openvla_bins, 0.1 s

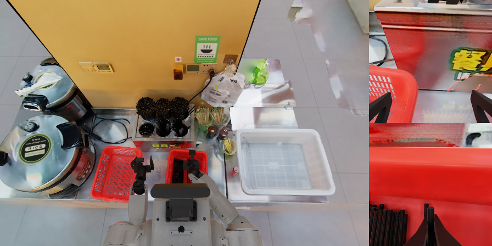R 34 260 1427, -11 -19 98, 99 4 12, 6. L -258 221 1317, -2 -66 75, 100 -3 0, 89. Camera 1444, -1 -44 -90

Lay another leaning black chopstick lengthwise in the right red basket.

127 130 130 127 129 128 4 128 128 128 128 128 128 252
